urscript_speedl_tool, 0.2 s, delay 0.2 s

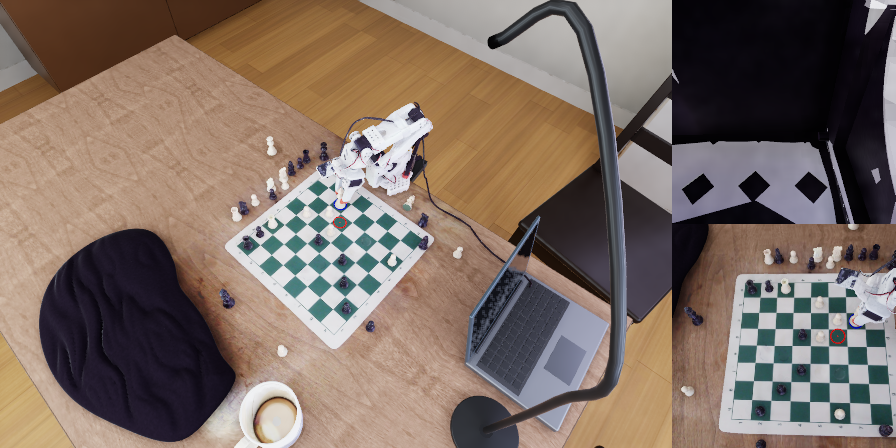R 16 791 594, -28 95 -12, 42 1 -91, 17. Camera 832, 0 84 55, 100 0 0

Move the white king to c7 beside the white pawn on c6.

speedl(in_tool([-0.002, -0.013, -0.029, 0.03, 0.08, 0.11]), a=5)
rq_move(188)
